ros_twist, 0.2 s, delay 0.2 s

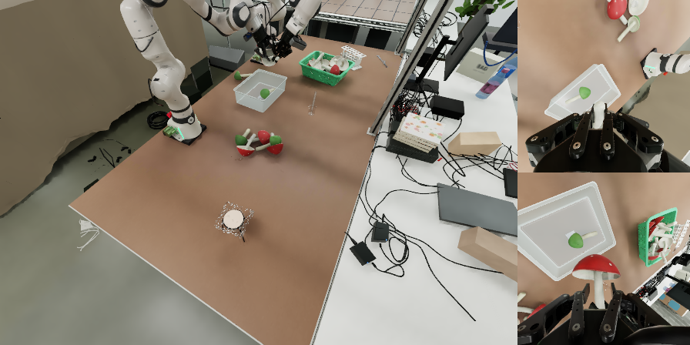R 289 -1 303, 46 23 -86, 41 81 43, 49. L 324 -27 305, -47 -22 -86, -53 -71 47, 21. Camera 851 -1144 874, -31 51 -80, 87 48 -2

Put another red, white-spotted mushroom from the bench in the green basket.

right_twist: {linear: {x: 0.012, y: -0.084, z: 0.001}, angular: {x: 0.05, y: 0.09, z: -0.18}}
right_gripper: {position: 0.080}
left_twist: {linear: {x: 0.036, y: 0.072, z: 0.000}, angular: {x: 0.06, y: 0.04, z: 0.18}}
left_gripper: {position: 0.000}
